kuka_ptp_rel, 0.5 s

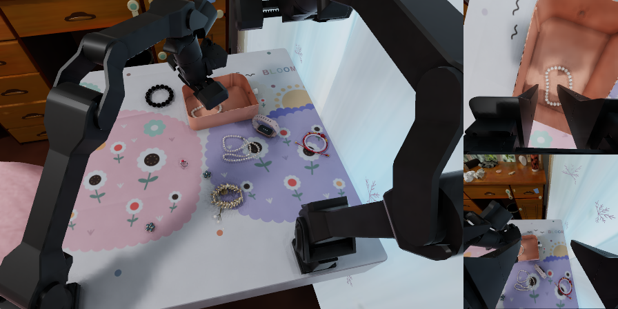R joints 0 71 73 -43 0 0, 358 -231 281, 75 0 -66, -1 -100 -1, 83. L joints -35 144 130 -65 4 31, 429 -82 42, 12 -16 -98, -91 -41 -5, 31. Camera -112 -52 563, 55 -11 -83, -19 -98 0

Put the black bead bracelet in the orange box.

L: PTP_REL {A1 2.13, A2 -6.93, A3 -4.73, A4 1.77, A5 -3.30, A6 -17.21}
L: GRIP(31.3)
